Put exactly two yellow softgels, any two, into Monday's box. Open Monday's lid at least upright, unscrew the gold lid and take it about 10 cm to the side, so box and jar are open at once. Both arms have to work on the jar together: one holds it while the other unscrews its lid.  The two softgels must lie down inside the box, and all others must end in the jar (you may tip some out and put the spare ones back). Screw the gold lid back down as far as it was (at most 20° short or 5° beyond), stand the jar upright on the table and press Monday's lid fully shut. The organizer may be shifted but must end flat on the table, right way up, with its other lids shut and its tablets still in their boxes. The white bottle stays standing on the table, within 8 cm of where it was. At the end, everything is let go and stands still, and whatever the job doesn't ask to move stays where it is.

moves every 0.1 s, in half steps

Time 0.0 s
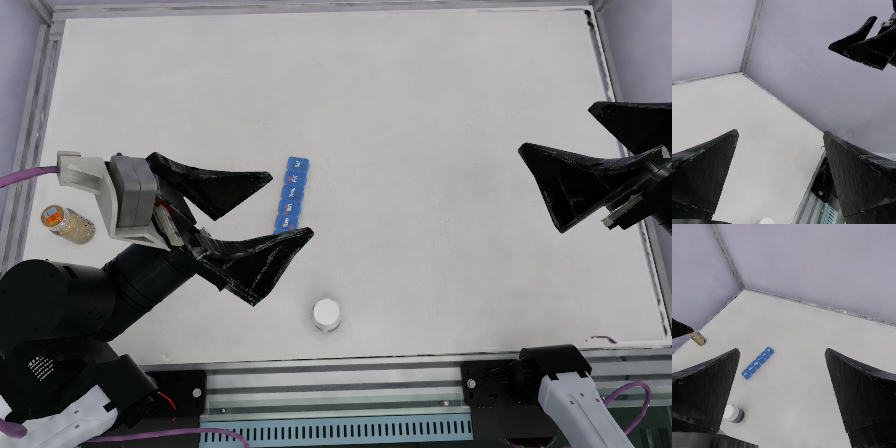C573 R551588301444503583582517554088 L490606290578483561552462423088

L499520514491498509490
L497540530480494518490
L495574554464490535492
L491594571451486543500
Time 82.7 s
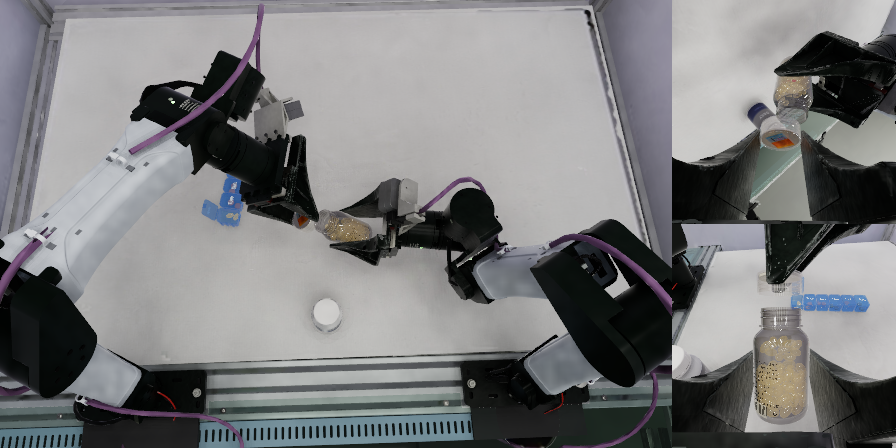C573 R501672301400501509509501600048 L492663304565575491575434492040

L518484506505504486490
L516482506505504486490
L516482506505504488490
L512484503503504490490
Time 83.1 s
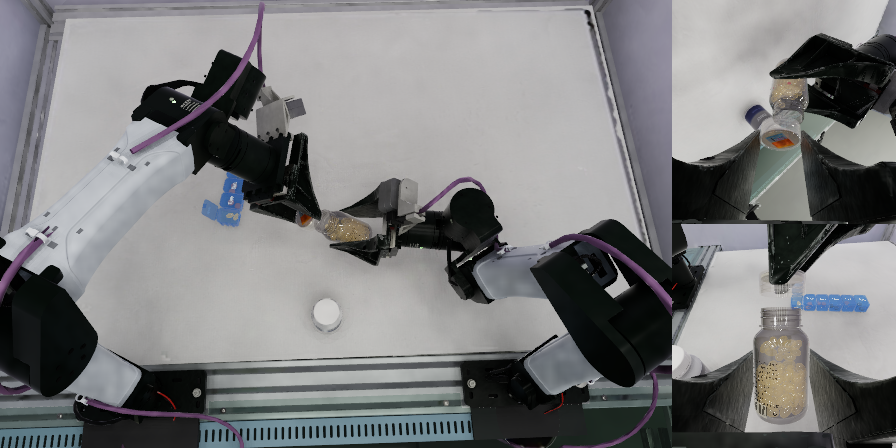C573 R501672301400501509509501600048 L493662304567574491573432491040

L510486503503502492490
L506490503503502494490
L504492502
L502494502
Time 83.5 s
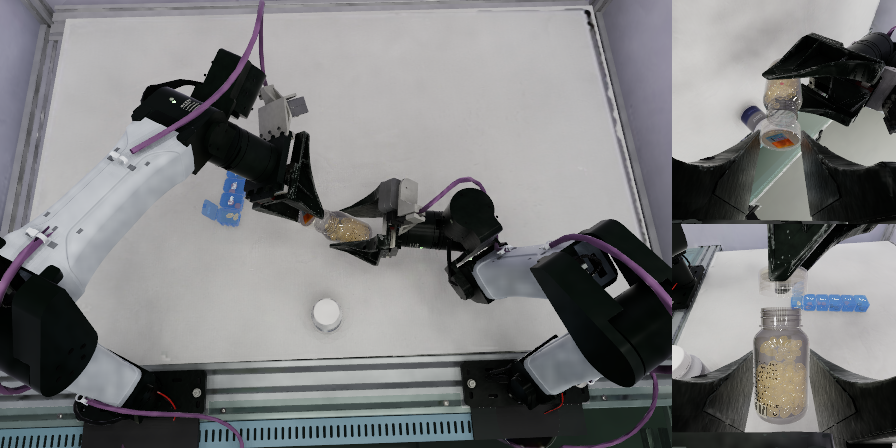C573 R501672301400501509509501600048 L494661304569571491571430490040

L500496502
L500496502
L500496502
hold
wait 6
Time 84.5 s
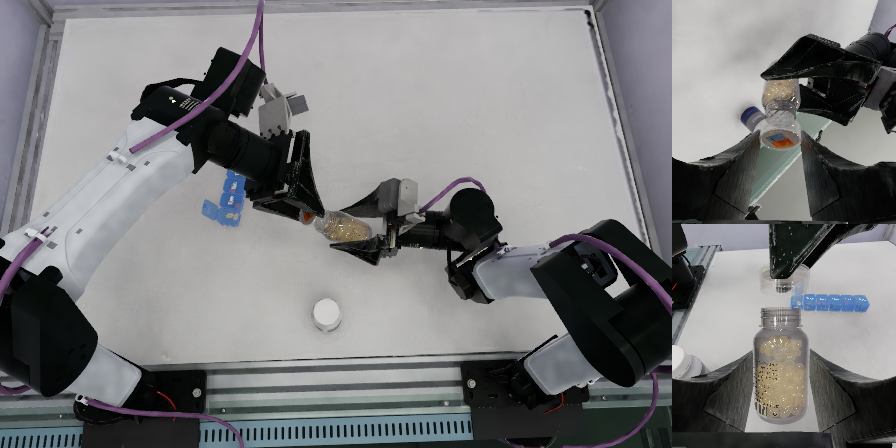C573 R501672301400501509509501600048 L494661305570571491570430489040

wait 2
L502506496
L509510493504502500490
L513516493
L513520495
L513524493
L509530495
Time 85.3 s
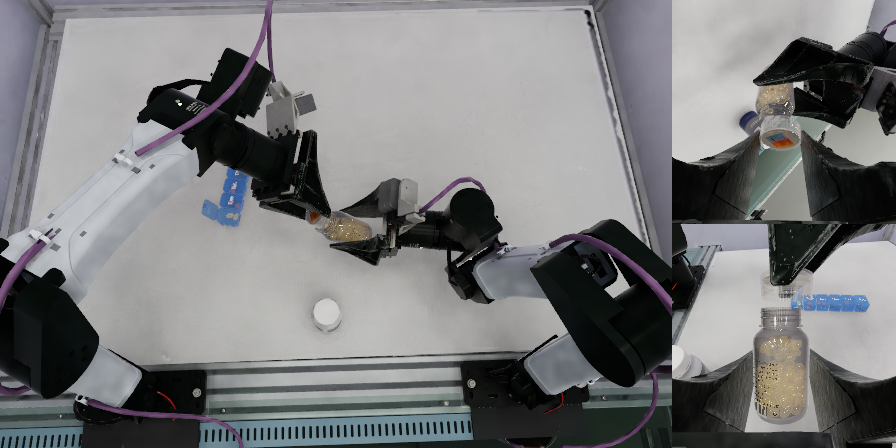C573 R501672301400501509509501600049 L497661305571570492569429485040

L509534493496496504490
L509536495495496506490
L513538495496496504490
R498500496 L517538494496496504490
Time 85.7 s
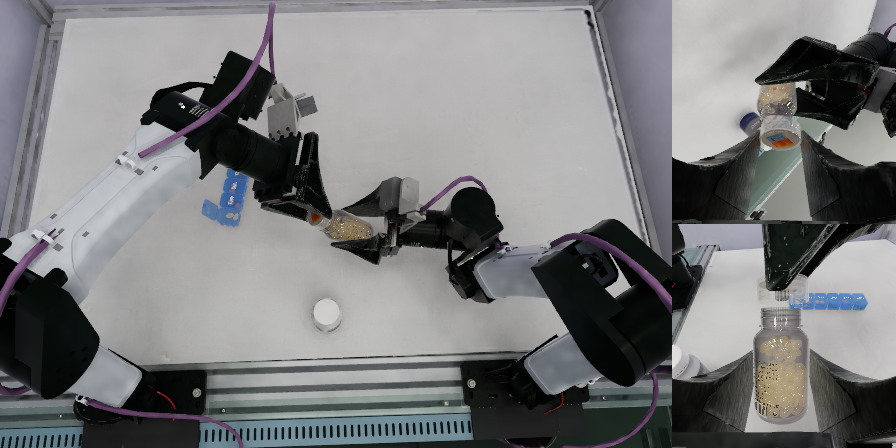C573 R501673302400502510510501600049 L497662305570571493570430486040

L517538494496496504490
R496498496 L515534493
R496498496 L517526496
R498502496 L513522495
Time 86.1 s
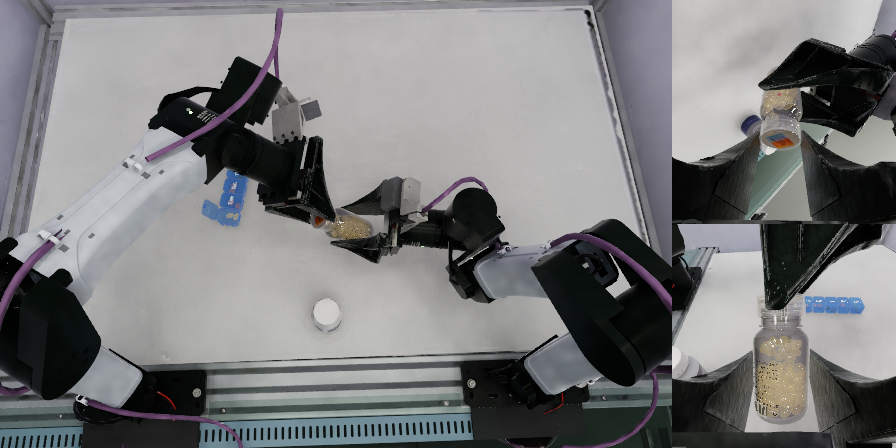C573 R501671302400500510510499600049 L498663304569572493571431485040

R498506496 L506522497494498499490
R500508496 L506522497494498499490
R500508496 L506520497494498499490
R500508498 L502514498
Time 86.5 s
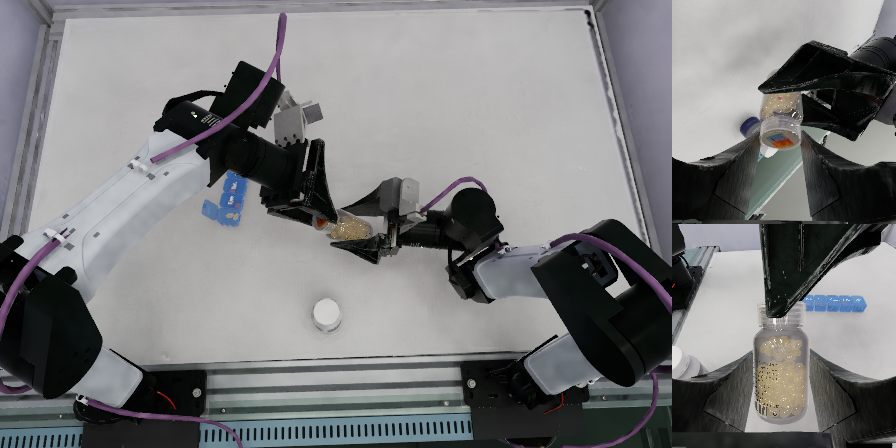C573 R501672302400501509509501600049 L499665304569572493571431487040

L502508498
L502504498
R500496500
R500494500
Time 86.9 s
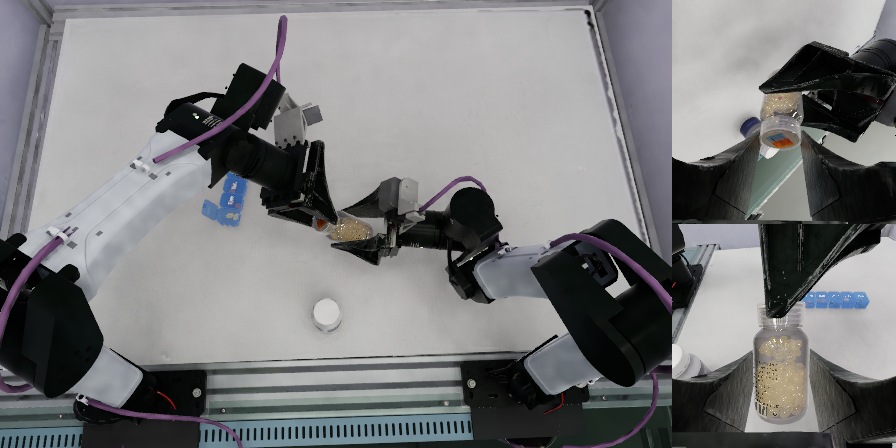C573 R501673302400502509509502600049 L499666304569572493571431488040

R500496502
R500494502
R500494502
R500494502
R500494502 L502498500510512497490
R500494502 L502498500520522498490
R500494502 L502498500537536496490
R498494502 L502496498547546497490
R498494502 L502494498559558498490
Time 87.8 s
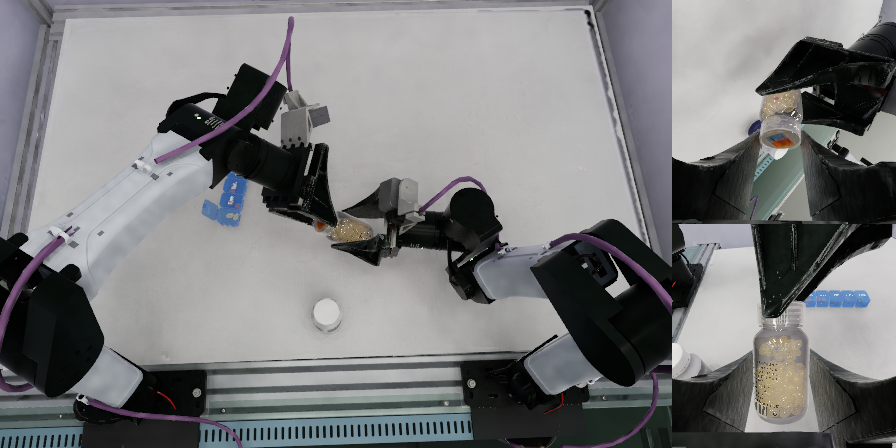C573 R501674302400503509509502600049 L499666304570570492566430472040

R498492502 L502492498566564499490
R498490504 L502488500575570497490
R498488504506500505490 L500488500579572498490
R498486504506500505490 L500484500581572498490
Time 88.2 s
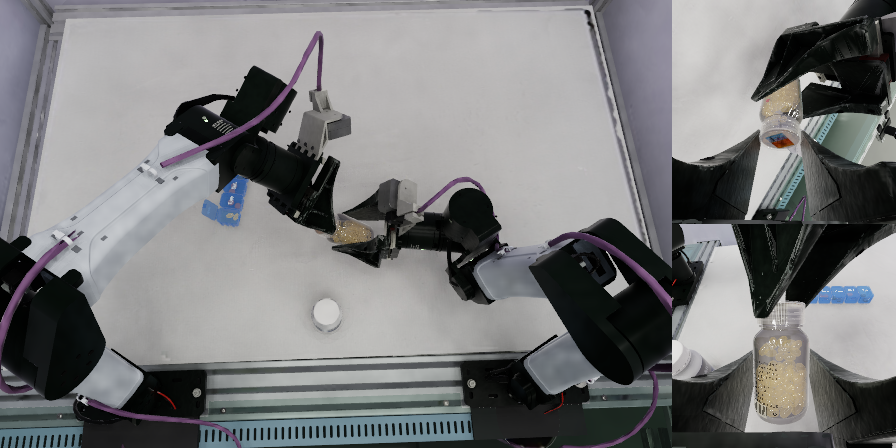C573 R501675301400504509509504600049 L500667303570570490550441437040

R497482506508500505490 L498482500583572498490
R497480506507500507490 L498480500579568498490
R495482506506500505490 L498480498575566497490
R498484504506500505490 L496484498567558497490
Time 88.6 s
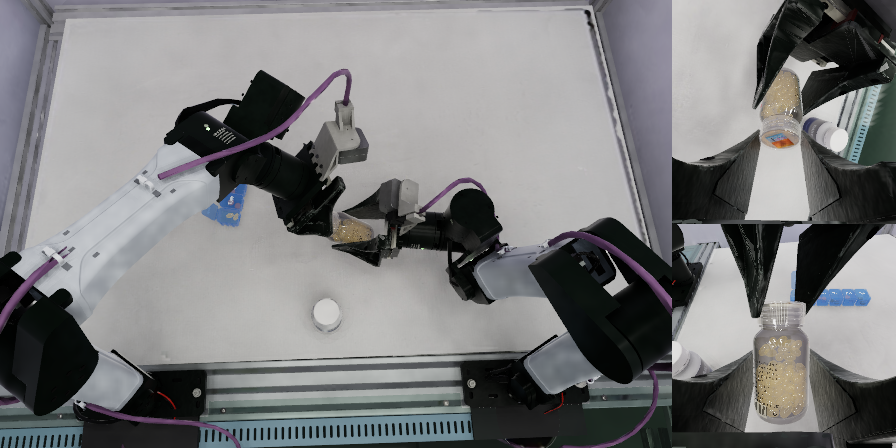C573 R501674302400503509510502600049 L500666303570571491525464410040

R496488502 L496488498560552498490
R496490502 L490486499544538498490
R498490502 L486482499532526501490
R498492502 L482480500522516502490
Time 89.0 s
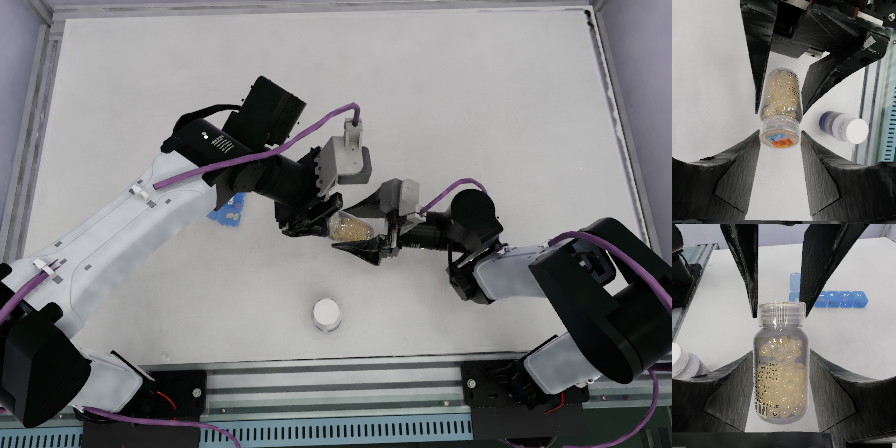C573 R501673302401502510510501599049 L500666303570571492510479403040

R498494500 L478478498516510504490
R498494500 L480478498514508503490
R498496500 L480480498512506503490
L482480496510506505490
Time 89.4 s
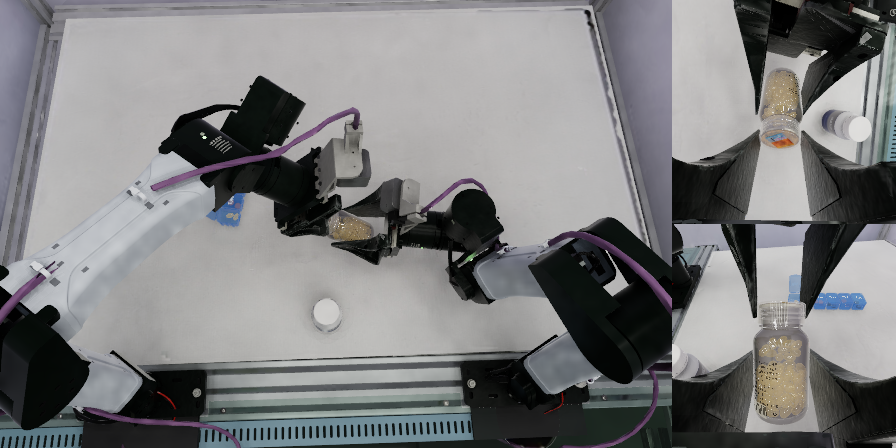C573 R501673302401501510510501599048 L500665303570571492507482402040

L482482496510506505490
L482482494508504505490
L482482496508504505490
L482484496506504505490
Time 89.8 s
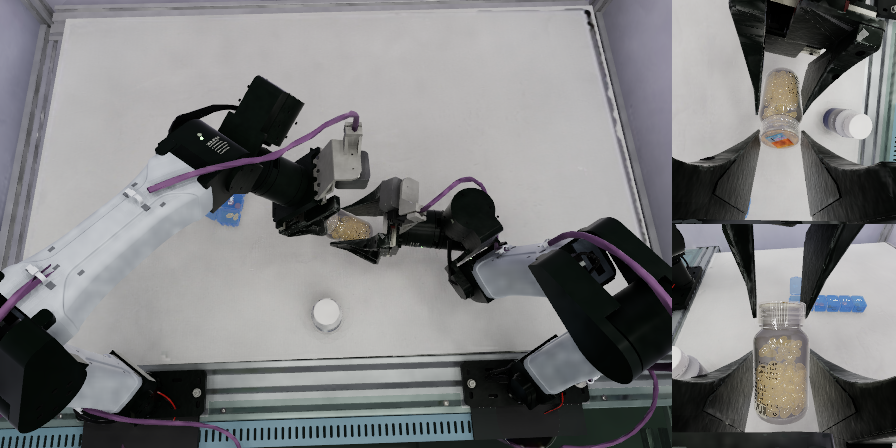C573 R501672302400500509509500600048 L499664303570571493506484401040

L486486495504502504490
R504506498 L490490495
R504510496 L490494495
R506512497494502495490 L492496495
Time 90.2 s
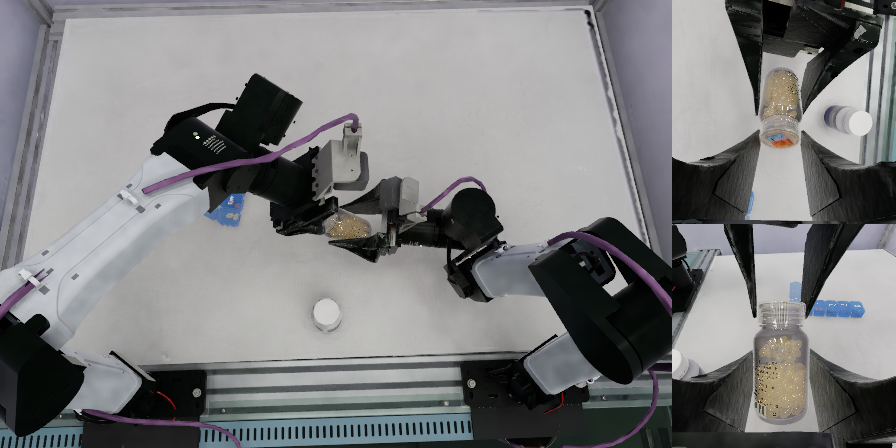C573 R500671302400499509509499600048 L499663303569572493505486401040

R506514497494502495490 L494498497
R506514497494502495490 L494498497
R504516496494502495490 L496500500
R504518496492502495490 L496502500
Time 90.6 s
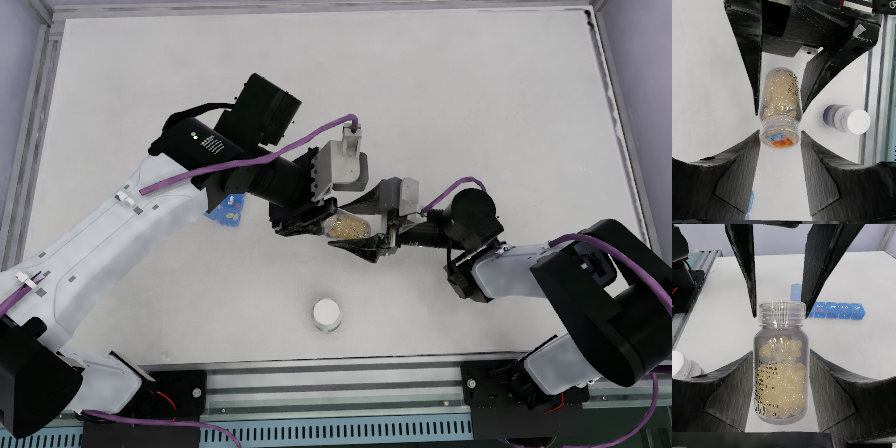C573 R500670302400499508508498600048 L499662302569572493504486401040

R504518496492502495490 L496502502
R506518497494502495490 L496502502
R506518497494502495490
R504518498494502495528 L498502502
R504518498494502495528 L496502502
R504516498494502495525 L498502502
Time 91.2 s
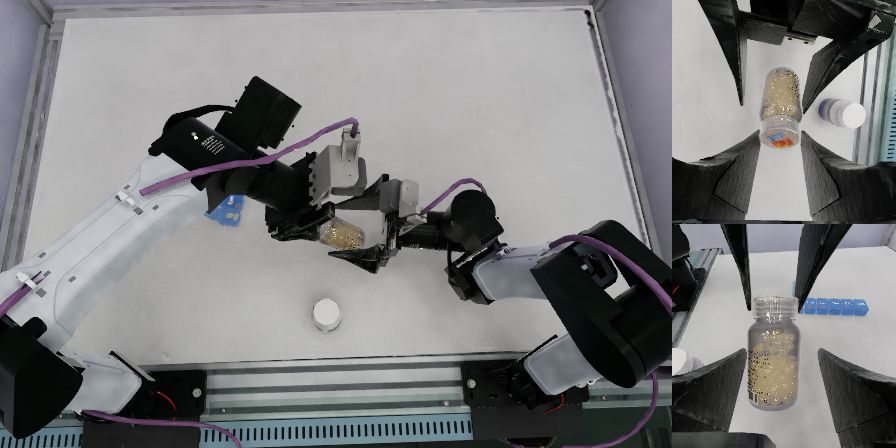C573 R500672301400500508508500600074 L497664300566574491505483402040

R502510502 L509494513505498494490
R500504504 L512492517507500493490
R499500506 L512492517507500493490
R500500504 L513492515507500493490
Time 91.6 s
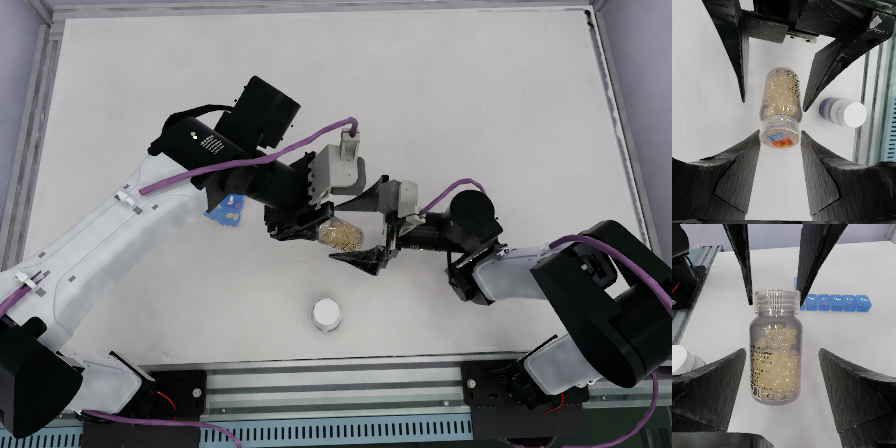C573 R501672301400501508508501600075 L497663301567574492505484401040

R526500503 L511494511505500492490
R552500499 L509496507
R569498497 L480494502
R565490491504496502500 L452492499498502500490
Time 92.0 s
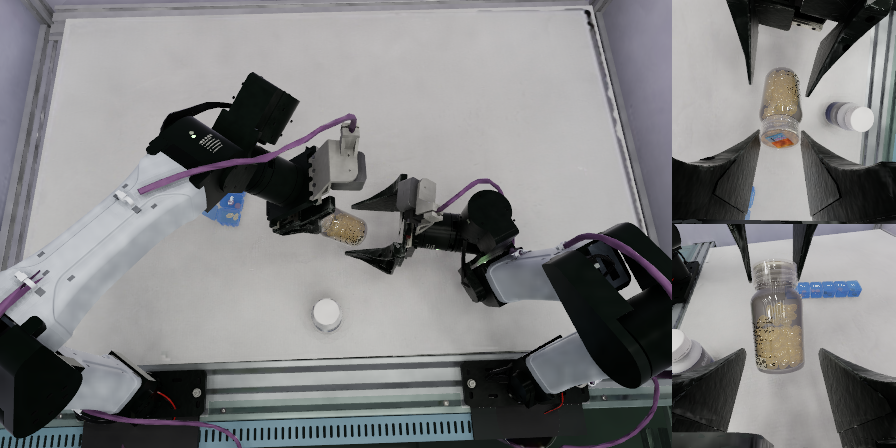C573 R508674302401503513513503599075 L497663304568573495506488401040

R536484486506492505500 L431500487501508514490
R516488483506490503500 L423510468503518528490
R502490484506490503500 L431524447506528545490
R499490488506492503500 L433532443508534557490
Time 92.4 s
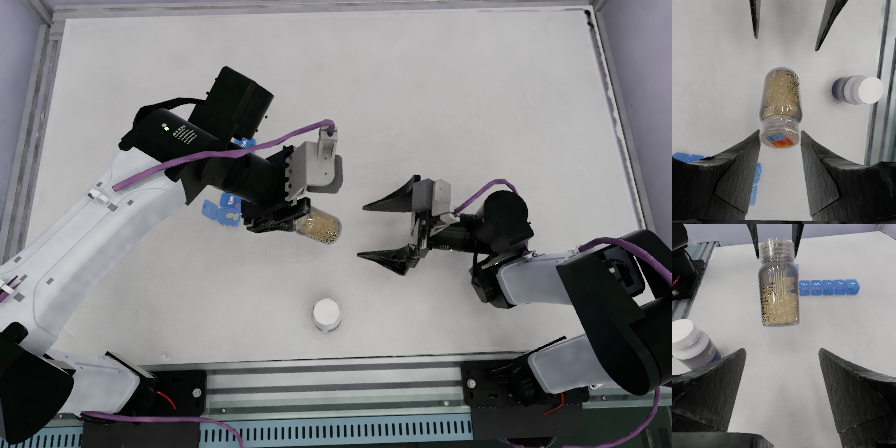C573 R512673301401502511511503599075 L487663303561579495503491400040

R499490492506494503500 L433534445512536563490
R499490494506496503500 L431532445513538568490
R477494510498498496500 L423536450515536572490
R453498525489500489500 L416534453517534574490
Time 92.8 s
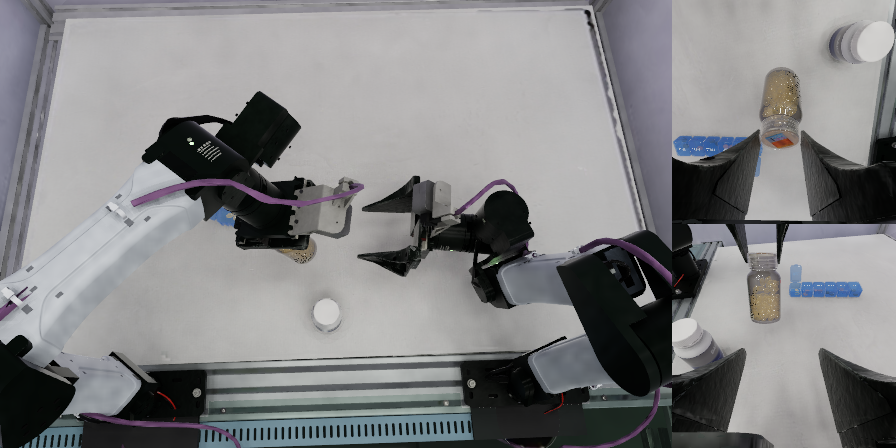C573 R511673301400502509509502600075 L481667297537593493487498401040

R414506554476502476500 L416532455517532572490
R384516577465506464500 L414534457515530570490
R370536591452512453460 L418536460510524561490
R370564595442516442460 L423538464505518553490
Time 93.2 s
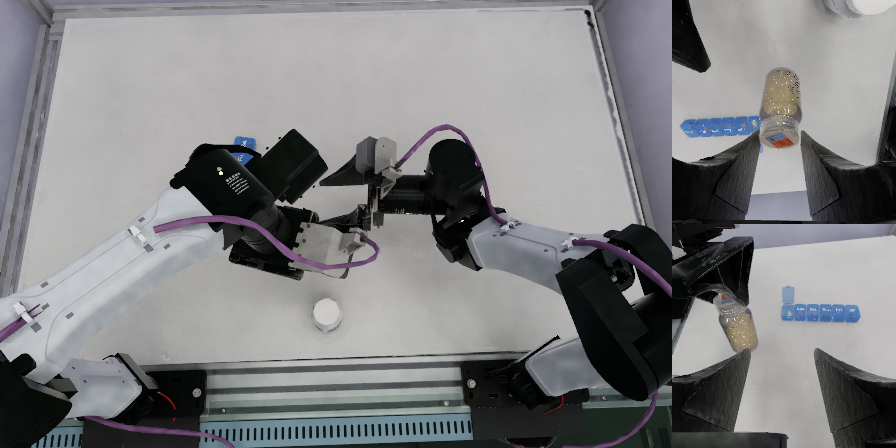C573 R492666312401511505506507600051 L476670293514599499473503404040

R374592592432516435460 L437538471502512542490
R377596586433516431463 L446538476501508534490
R382592577435514431468 L456538479499506526490
R387586569434514433484 L463540484498506522490
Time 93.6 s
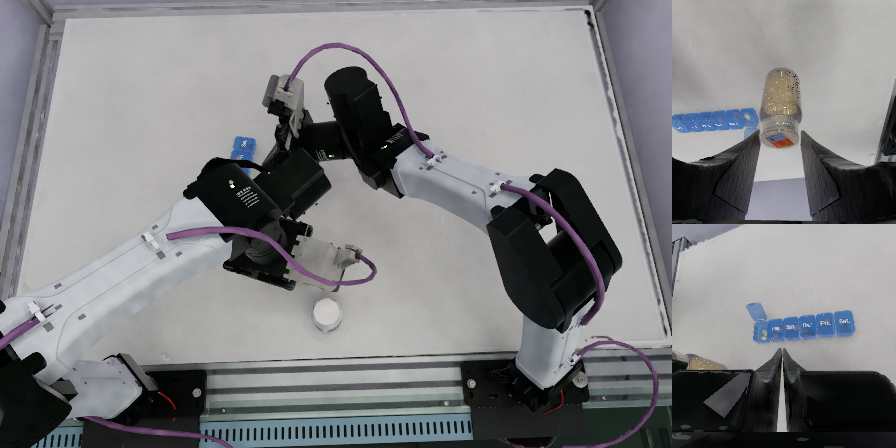C573 R468672330406535504514527595000 L472674292505600501471502404040

R406582551440512438500 L469540485498504518490
R426582535444512442500 L473540485496504516490
R469590505453510451500 L474534483496504516490
R497592486462508462500 L474526483496504516490
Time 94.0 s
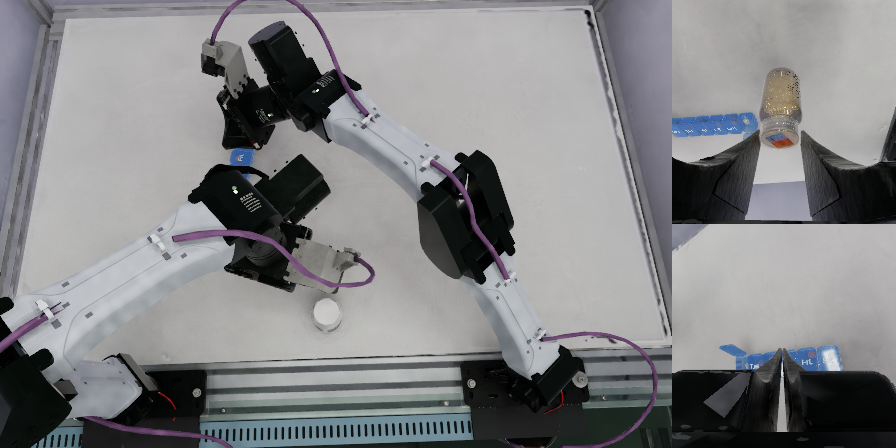C573 R454678340414551499523540589000 L471677292505600502471503404040

R519580472471506471500 L474520483496506518490
R514552479480506480500 L472518481494504518490
R503528488489504489500 L470518479494504518490
R499522492493504491500 L470518479494504518490
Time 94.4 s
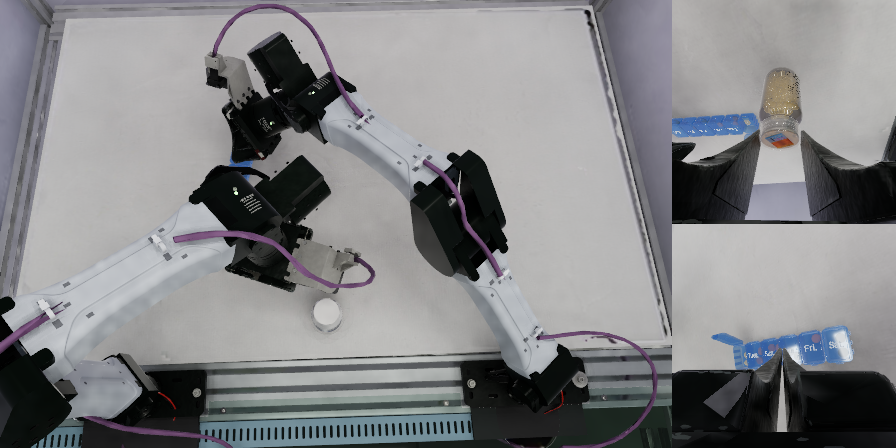C573 R456684337418558495527545585000 L471678292504600502470503405040

R497520494493504493500 L472516481494504518490
R497518494495504493500 L479510486495504514490
R497518494495502493500 L479510488495502512490
R497514494496502496500 L481510488493500509490
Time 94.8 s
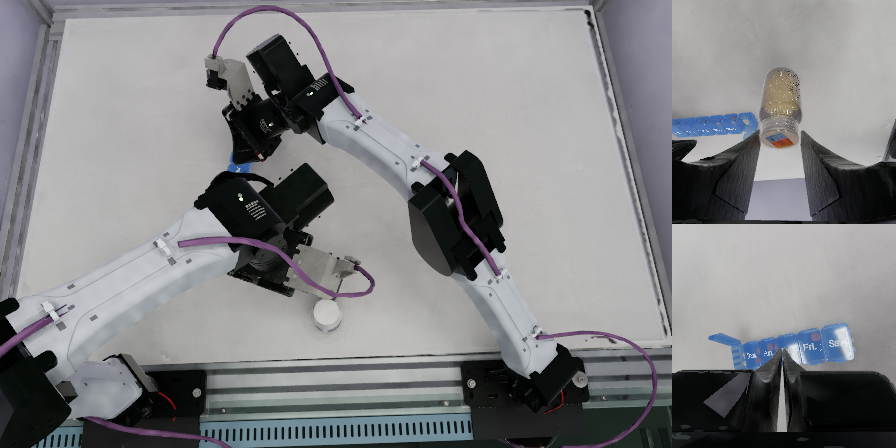C573 R456686337420560495529546584000 L471678291501600503467503405040

R496508496 L483510488493500507490
L485510488493498507490
L485510488493498507490
L485510486493498507490
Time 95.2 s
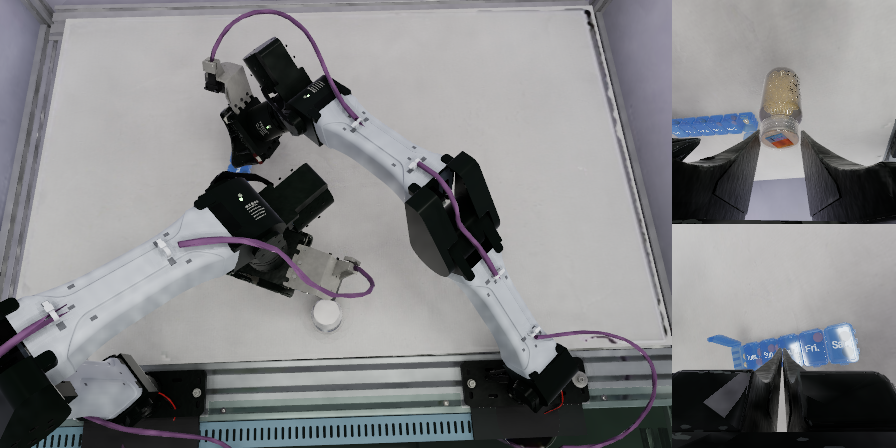C573 R456686336420560495530547583000 L471678291501600503467503406040

L485510486491498507490
R504508496 L485510486491498507527
R509518491 L485510486491498507527
R509524493 L487480489493498505523
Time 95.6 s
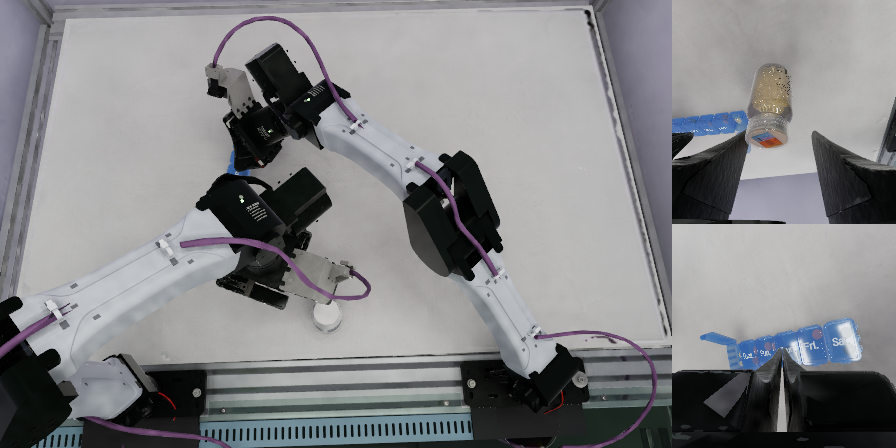C573 R457690335421561494530548582000 L468679289497600500467499406065

R504512496 L502444502
R502512500 L509390509
R504518500 L518346516505498490500
R504518498 L512324521509482487500
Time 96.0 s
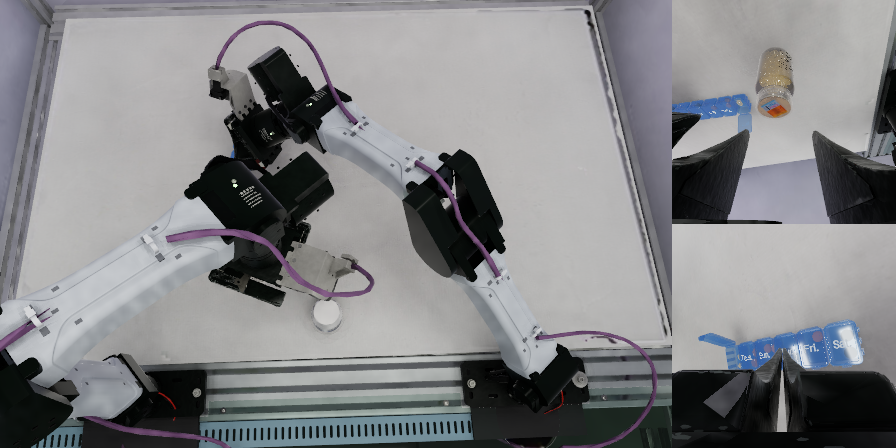C573 R456690336419558494529548583000 L469666290497600500467499406065

R508518499 L496326516509466487500
R510518497 L478370518509438487500
R510518497501500494500 L470412523510416485500
R510518497501500494500 L465454527508400485500
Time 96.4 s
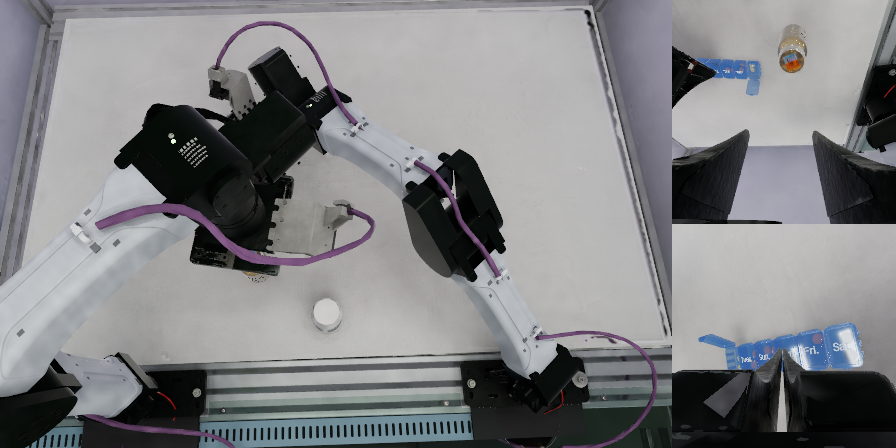C573 R455690336419558495528548583000 L465647293501600505492505400065

R510518497501500494500 L470472535506392484500
R510518497501500494500 L479478544508388483460
R510518497501500494500 L485480551508388483460
R511518495 L487480553510388481460
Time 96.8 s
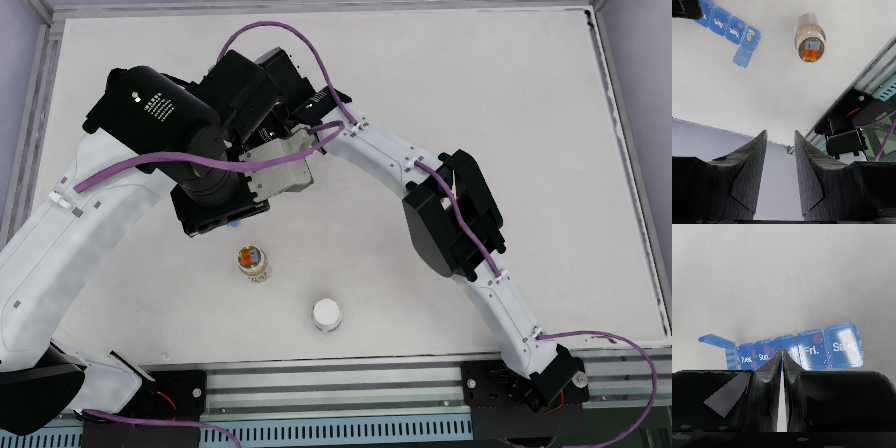C573 R455690336419558495528548583000 L459646297500600504543504410025

R511518495 L487480553512388481473
R511516495 L485480551512388479477
R511516495499500494500 L487480551512388479490
R511518495499500494500 L485480553512386481500
